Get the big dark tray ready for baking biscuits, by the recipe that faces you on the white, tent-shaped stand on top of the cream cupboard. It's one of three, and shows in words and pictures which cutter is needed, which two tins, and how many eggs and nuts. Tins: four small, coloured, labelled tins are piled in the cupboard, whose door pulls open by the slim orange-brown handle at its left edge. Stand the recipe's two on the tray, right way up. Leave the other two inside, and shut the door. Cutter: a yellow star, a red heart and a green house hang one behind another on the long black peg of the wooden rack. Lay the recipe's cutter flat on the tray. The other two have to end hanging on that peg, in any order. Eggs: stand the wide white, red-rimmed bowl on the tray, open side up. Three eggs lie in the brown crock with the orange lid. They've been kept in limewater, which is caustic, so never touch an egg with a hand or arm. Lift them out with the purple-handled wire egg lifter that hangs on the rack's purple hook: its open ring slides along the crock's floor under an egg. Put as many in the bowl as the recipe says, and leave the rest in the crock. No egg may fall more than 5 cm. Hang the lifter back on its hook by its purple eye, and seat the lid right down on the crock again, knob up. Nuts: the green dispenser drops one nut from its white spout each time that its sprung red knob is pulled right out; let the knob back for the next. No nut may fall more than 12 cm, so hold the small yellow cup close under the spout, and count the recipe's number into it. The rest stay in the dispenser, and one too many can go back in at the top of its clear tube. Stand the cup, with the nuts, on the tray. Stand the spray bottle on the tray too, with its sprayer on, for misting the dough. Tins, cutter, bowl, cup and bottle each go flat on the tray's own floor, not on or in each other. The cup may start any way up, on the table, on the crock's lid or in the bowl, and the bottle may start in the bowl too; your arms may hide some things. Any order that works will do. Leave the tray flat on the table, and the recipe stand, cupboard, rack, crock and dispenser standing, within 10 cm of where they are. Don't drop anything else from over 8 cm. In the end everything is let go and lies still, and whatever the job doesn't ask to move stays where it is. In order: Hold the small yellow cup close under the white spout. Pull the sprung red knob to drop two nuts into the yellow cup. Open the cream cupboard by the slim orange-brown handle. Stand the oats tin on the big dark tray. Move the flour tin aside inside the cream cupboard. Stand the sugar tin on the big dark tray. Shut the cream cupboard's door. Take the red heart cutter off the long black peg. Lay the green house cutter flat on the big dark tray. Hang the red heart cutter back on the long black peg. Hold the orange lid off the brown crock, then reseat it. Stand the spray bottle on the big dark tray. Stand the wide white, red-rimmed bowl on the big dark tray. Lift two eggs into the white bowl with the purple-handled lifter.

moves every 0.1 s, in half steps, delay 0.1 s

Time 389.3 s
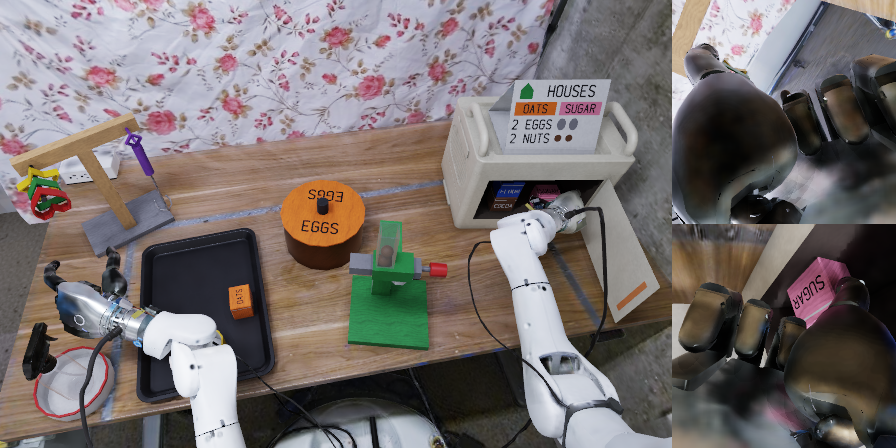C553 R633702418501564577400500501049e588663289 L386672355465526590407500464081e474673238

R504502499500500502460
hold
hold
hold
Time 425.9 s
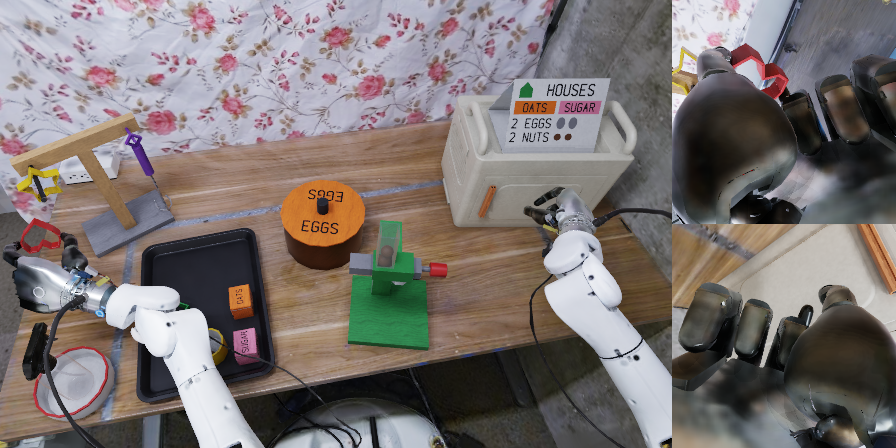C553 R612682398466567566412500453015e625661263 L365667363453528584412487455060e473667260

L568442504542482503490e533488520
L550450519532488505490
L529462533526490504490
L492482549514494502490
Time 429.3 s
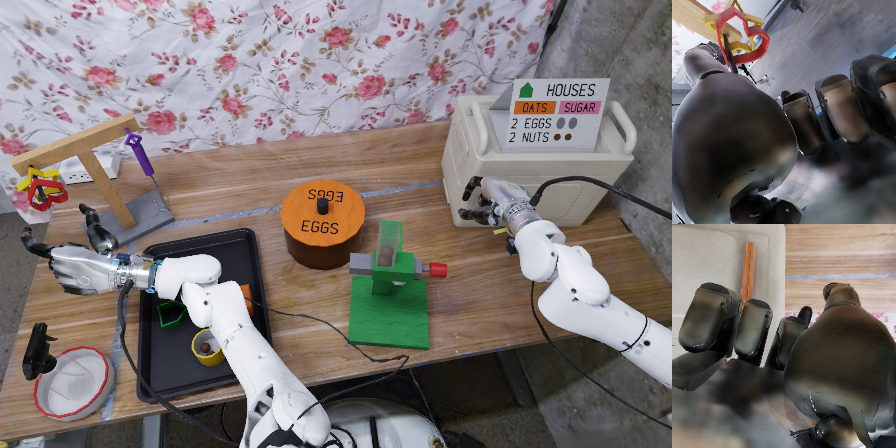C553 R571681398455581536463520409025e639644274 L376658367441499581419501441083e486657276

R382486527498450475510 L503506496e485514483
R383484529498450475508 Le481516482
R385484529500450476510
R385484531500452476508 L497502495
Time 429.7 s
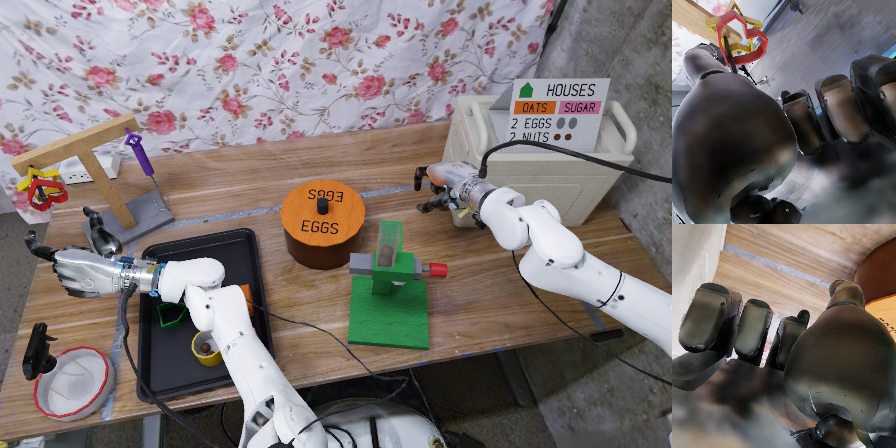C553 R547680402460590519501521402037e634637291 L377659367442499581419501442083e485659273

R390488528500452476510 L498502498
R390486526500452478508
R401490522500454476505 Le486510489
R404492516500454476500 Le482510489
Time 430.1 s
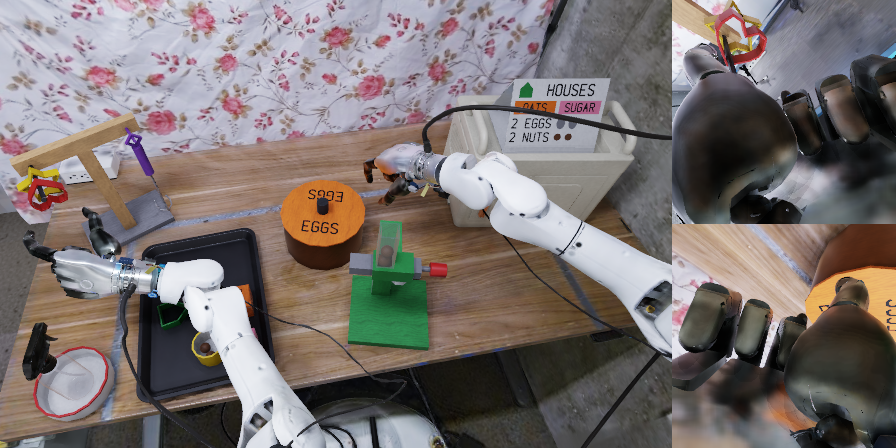C553 R524678406472596506538517409048e621633307 L377659367441499581419501441083e484660272

R409496509502454476500
R416498504502454476500
R427502498502456476500
R434504493504460476500
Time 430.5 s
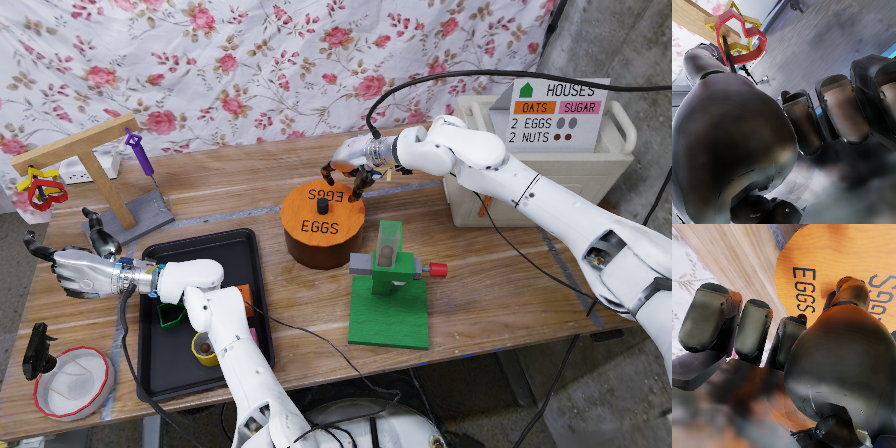C553 R506678406487599499569508428049e603624321 L377659367442499581419500442083e482661271

R450504494505470481500
R463504494502476486500
R484502499501488492500 Le489506494
Le489506494
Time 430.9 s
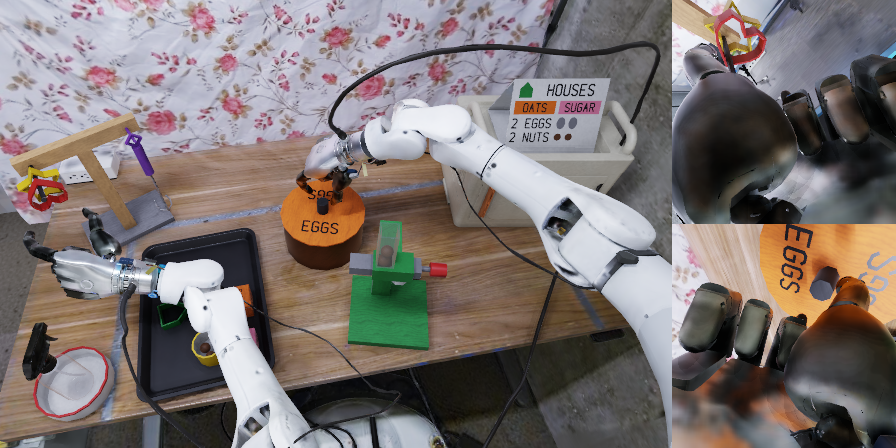C553 R496679404499600500583501444049e589616326 L377659367441500581419501441083e482661271

hold
hold
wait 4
R500524502
R501548504
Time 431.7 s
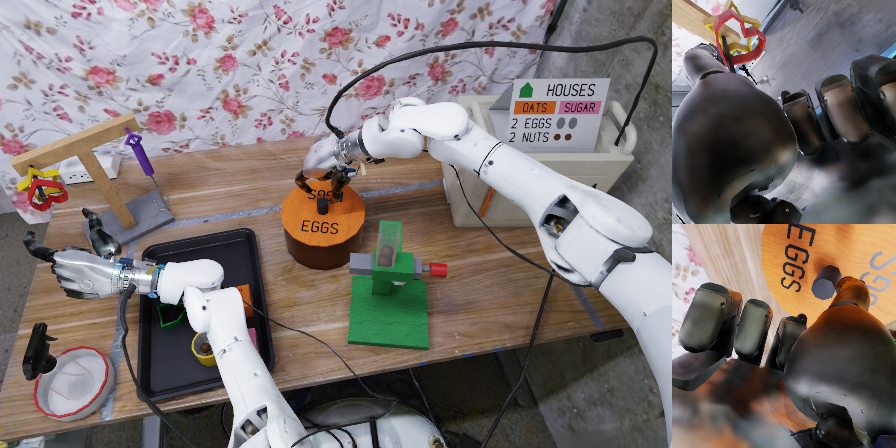C553 R496680404500600501583500444049e587615327 L377659367441500581419500441083e481662270

R500556498
R499552494
R497528495498500500460
R499512496498500500460
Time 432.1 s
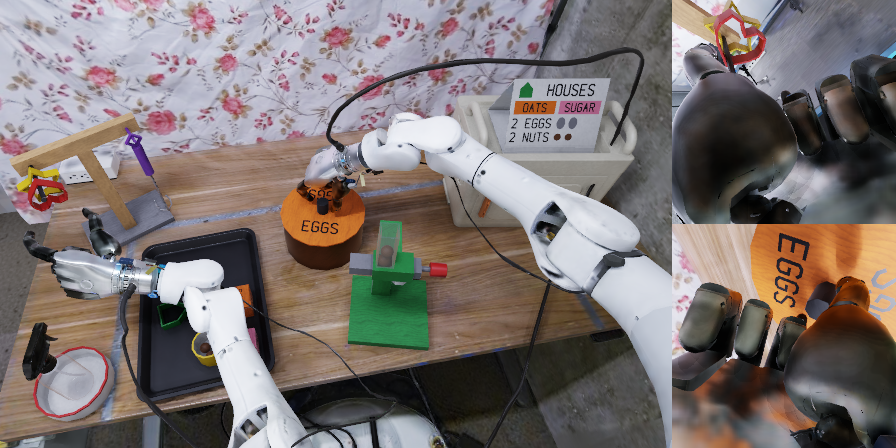C553 R496689405500600501583500444037e585617326 L377659367441500581419500441083e481662270

R498502498500498502477
R497502495500498502479
R499502496500500500479
R499502496500500500479
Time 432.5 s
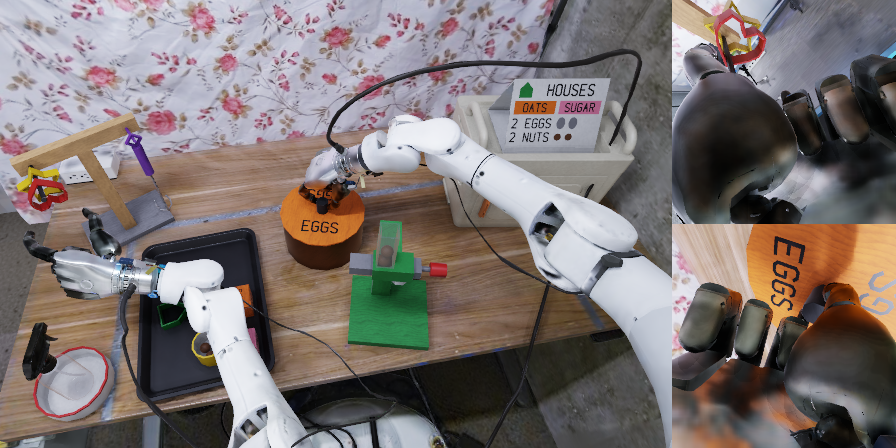C553 R496689405500600500583500444024e585618326 L377659367441500581419500441083e481662270

R499502496
hold
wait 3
R498478498
R498454498
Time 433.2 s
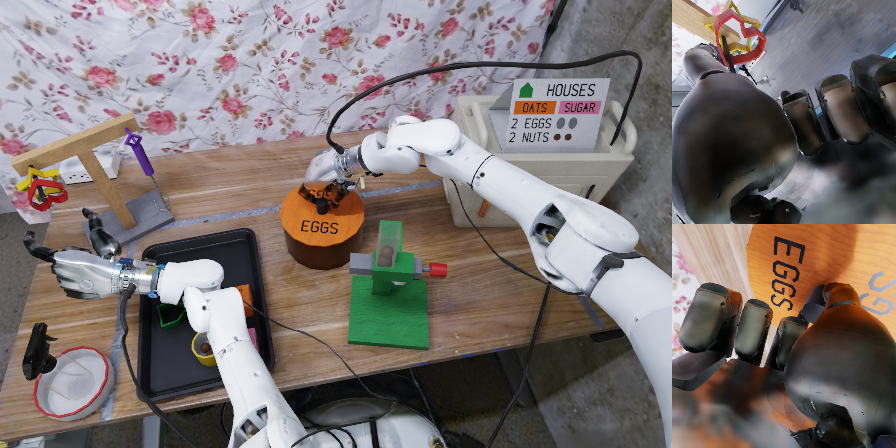C553 R496689405500600500583500444024e586618326 L377659367441500581419500441083e481662270

R533450499500504502490
R567458501502508502490
R606482500502516502490
R617496492500516502490
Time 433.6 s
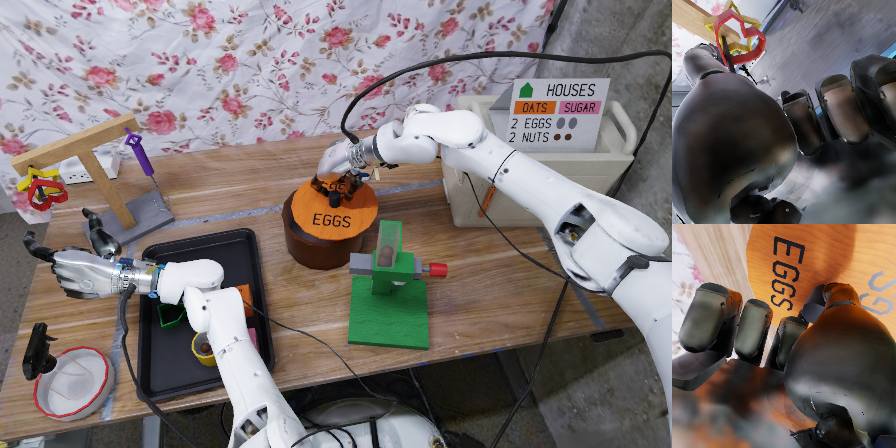C553 R506682404501600500580500440024e596618324 L377659367441500581419500441083e481662270

R621500490500516502490
R621498492500516502490
R621496492500516502490
R623498493502518500490
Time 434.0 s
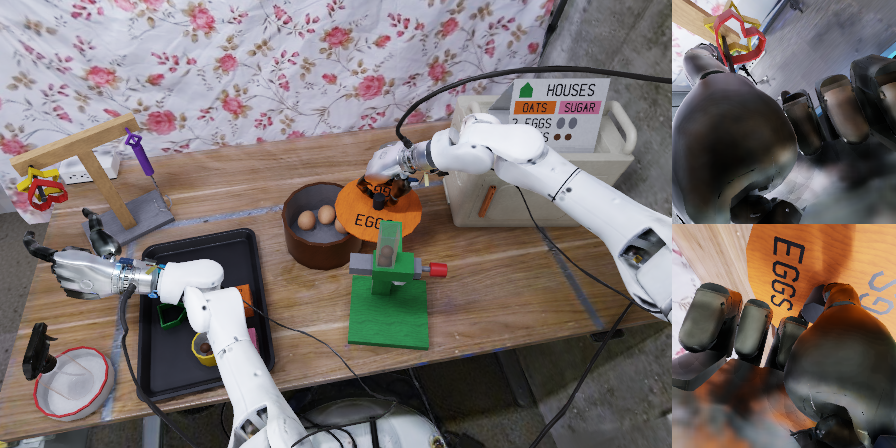C553 R531683402500600500573499431024e617621316 L377659367441500581419500441083e481662270

R604512495502516500490
R582526494500510502490
R539562495
R513590498
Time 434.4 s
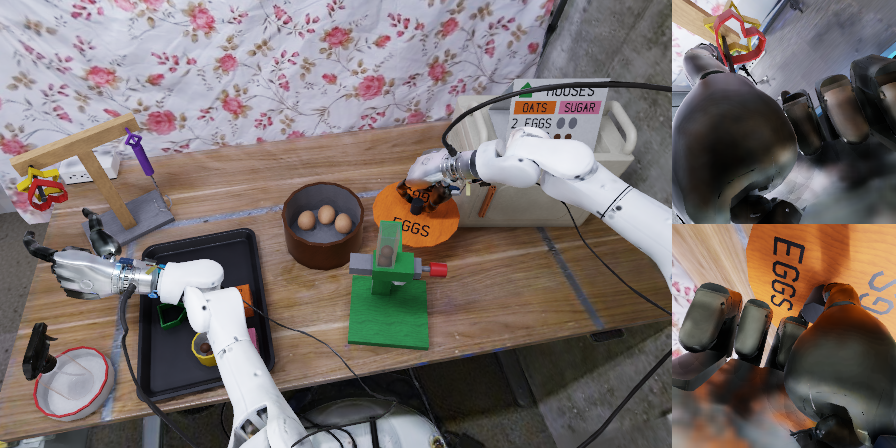C553 R551687402500600500566500425024e629622308 L377659367441500581419500441083e481662270

R499604496
R499602496
R500578498
R500558498
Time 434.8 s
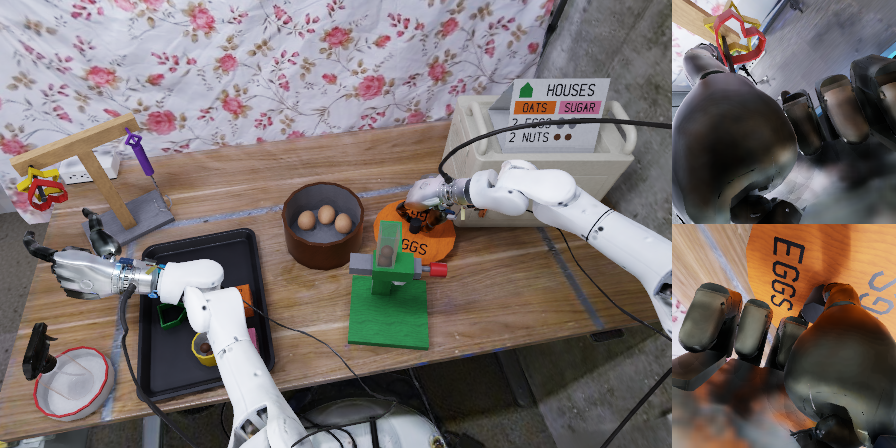C553 R552706401500600500566500425024e626628307 L377659367441500581419500441083e481662270

R500534502
R498522502
R498508502
hold
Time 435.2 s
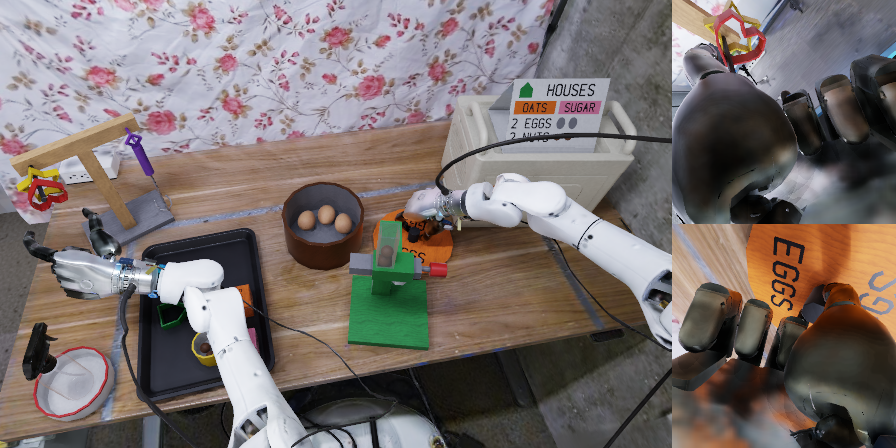C553 R552713401500600500566500425024e624631307 L377659367441500581419500441083e481662270

hold
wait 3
L483490481495508503500
L464478463490516509500
L447468428486524512500
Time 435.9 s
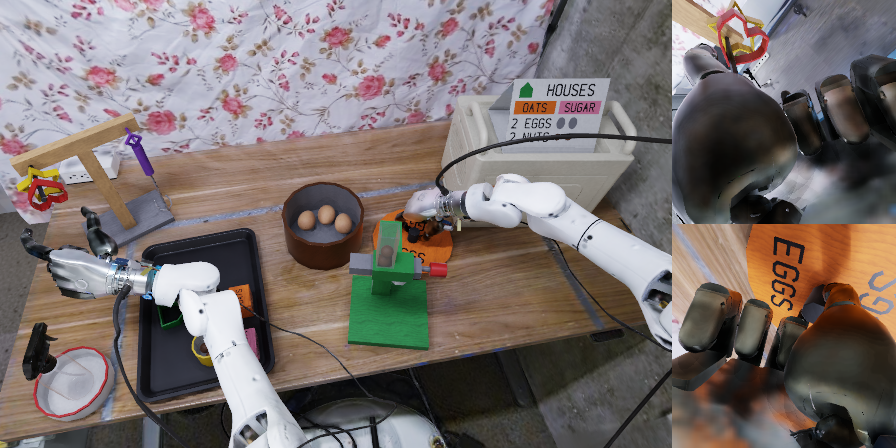C553 R552714401500600500566500425024e624631307 L375657366446500584416498446083e480664266

L444466411484532513500
L450468386484536513500e436548331
L459476373484540513500e424534315
L474486366479544515500
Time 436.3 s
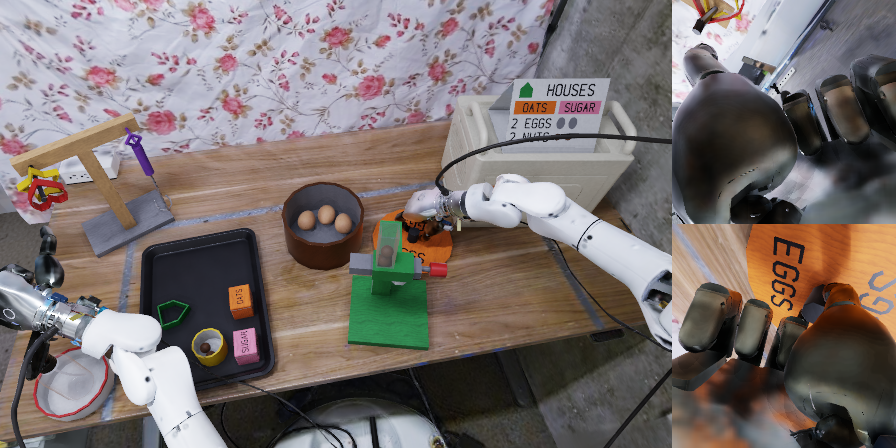C553 R552714401500600500566500425024e624631307 L365650350468505595406490469083e472671242

L483496361480546513500
L491516361478546510500
L497534366474546508500
L500558378471546505500
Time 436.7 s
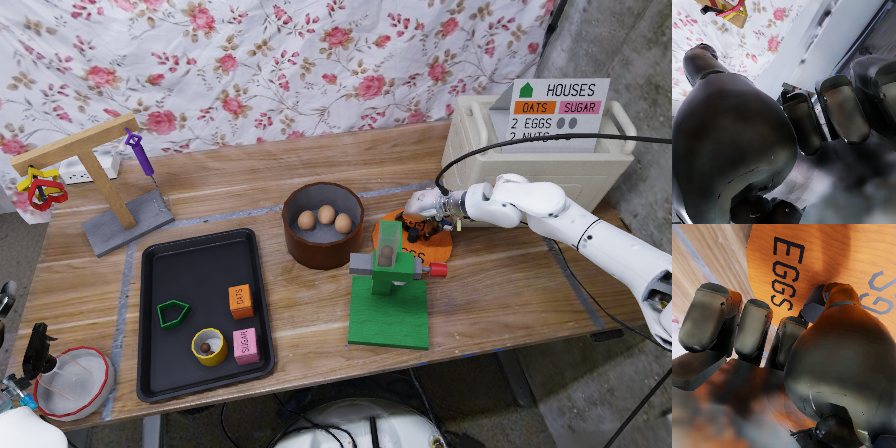C553 R552714401500600500566500425024e624631307 L364649325502514599402483505083e460669209

L501572389471546505500
L499592409469542503505
L497604424465540502505
L497608449465536500500e415448489
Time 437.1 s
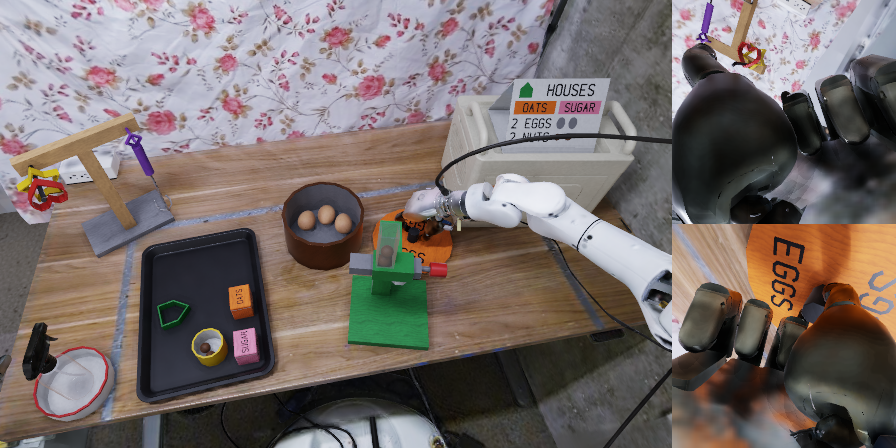C553 R552713401500600500566500425024e624631307 L366664305534532588409486540086e447659192

L490606464465530500500
L494600485469526501500
L494588497474520500500
L503558517486512500500
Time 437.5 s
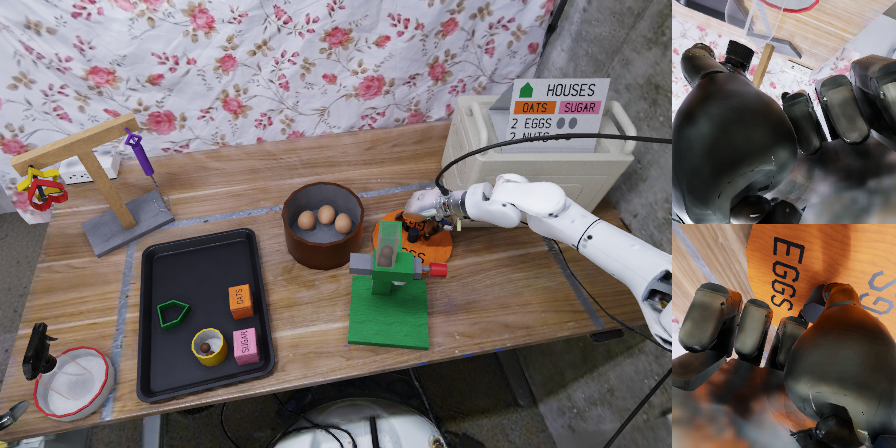C553 R552713401500600500566500425024e624631307 L366686298551550570420498560087e433651193

L513534529496506501500
L512514522
L505502509
L500496502
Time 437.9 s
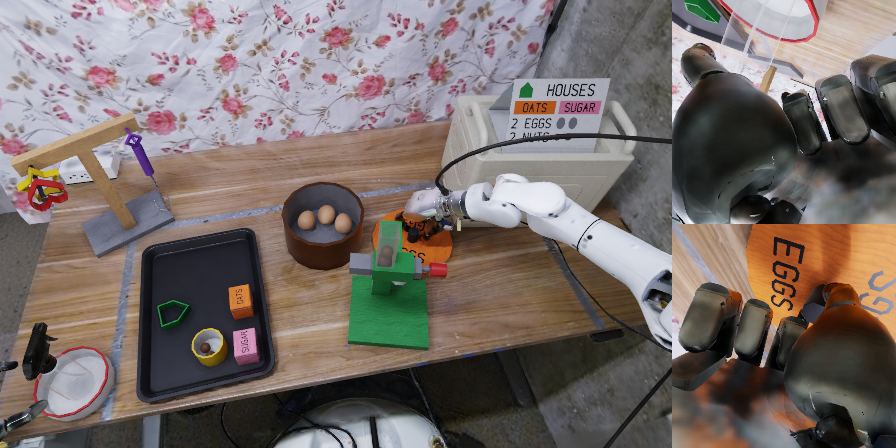C553 R552713401500600500566500425024e624631307 L367693302554554565423500563087e430652198

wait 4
L508510514
L516522525
L526530535
L528530537
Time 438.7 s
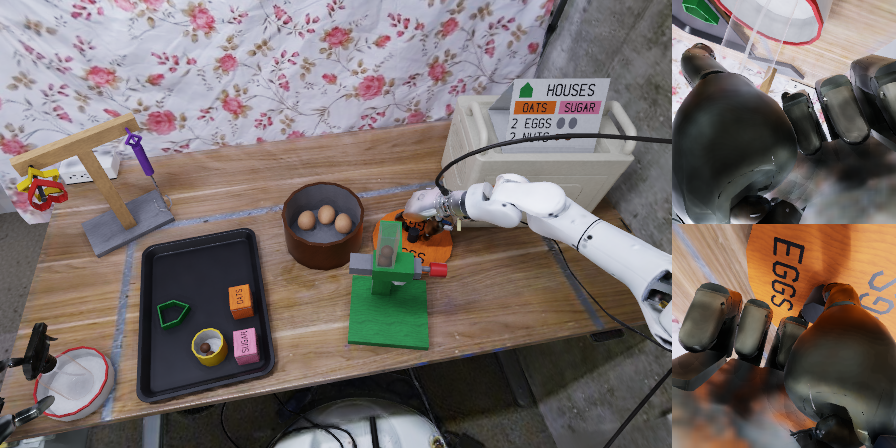C553 R552713401500600500566500425024e624631307 L369695305553554566422500563087e431653200

L525526533
L522520526
L511510516500498498460
L505504507500500498460
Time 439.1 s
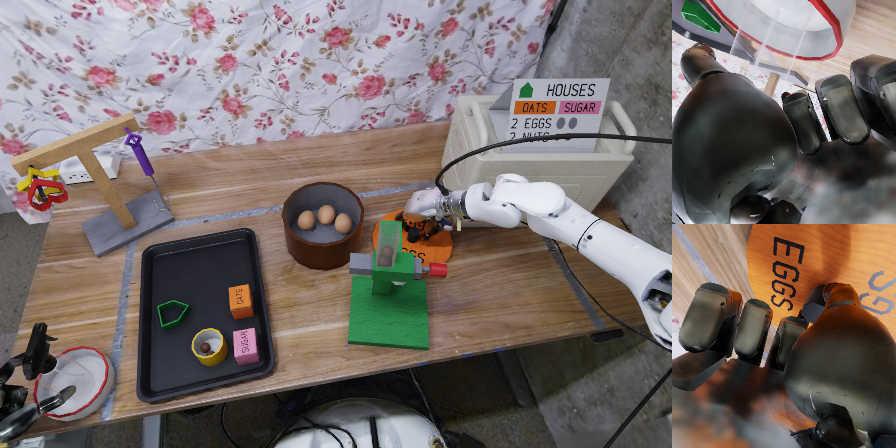C553 R552713401500600500566500425024e624631307 L373700310553553566422500563075e432655202

L502500502500500500460
L502500500500500500460
L502500500500500500460
L500502498500500500460
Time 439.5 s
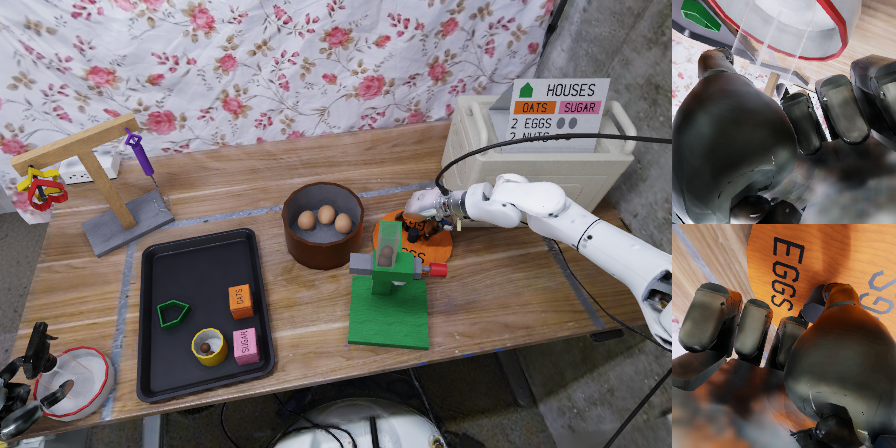C553 R552713401500600500566500425024e624631307 L374700311553553566422500563056e433656202

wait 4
L502474500
L502448500
L506428499
L514430498
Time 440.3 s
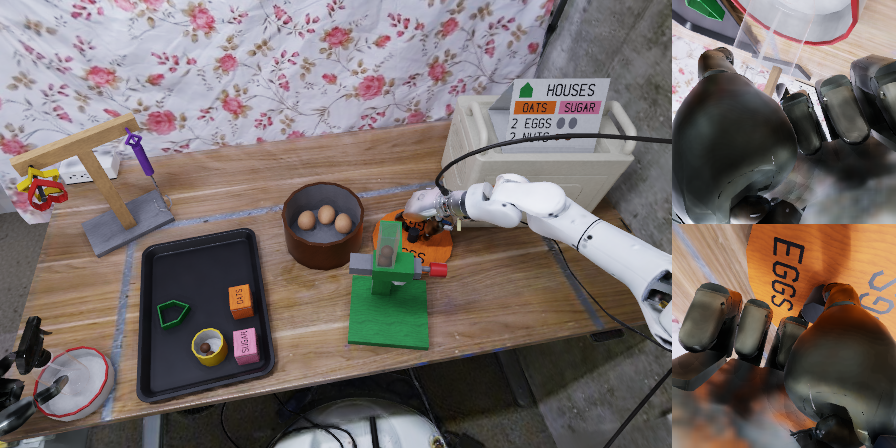C553 R552713401500600500566500425024e624631307 L374693311553553566422500562056e434655198

L558458504500498500490
L598484509
L628508510498494498490
L632514510498490498490
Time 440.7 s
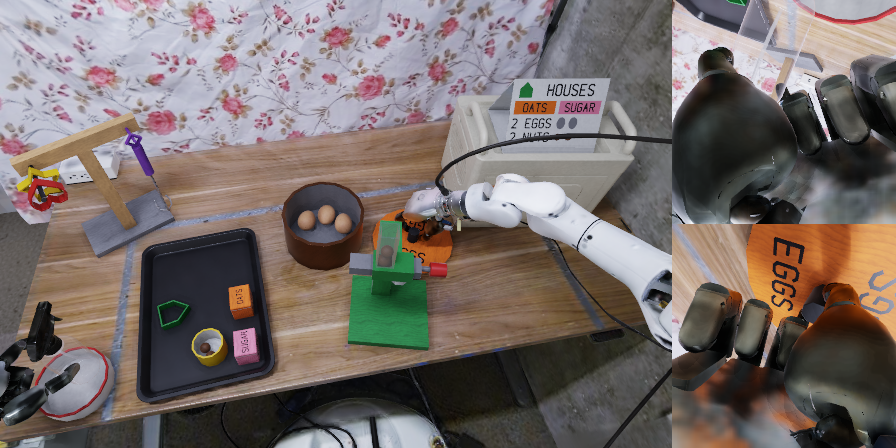C553 R552713401500600500566500425024e624631307 L386685313551553568421499561056e443655189

L634520513500480498490
L630526512501470496490
L608534508501472494490e616500475
L582538506501476494490e587498488
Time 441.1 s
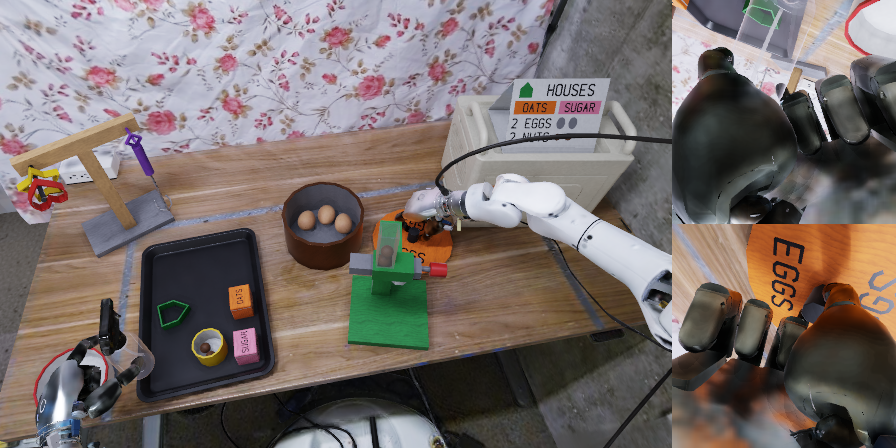C553 R552713401500600500566500425024e624631307 L410689317539554574412498548056e465657182

L541548499501488496490
L518550499
L498540498
L502522502
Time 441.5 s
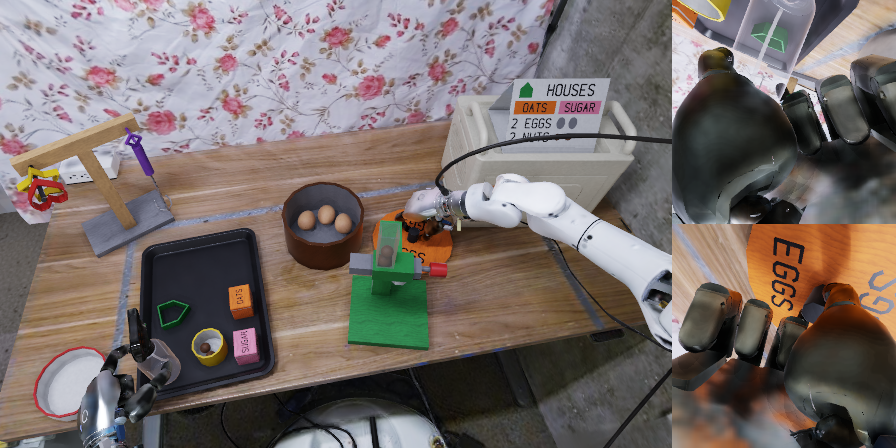C553 R552713401500600500566500425024e624631307 L417699316534553578409500540056e474657181

L503506505500500500532
L501502504500500500532
L501500504500500500524
L502500502500500500505
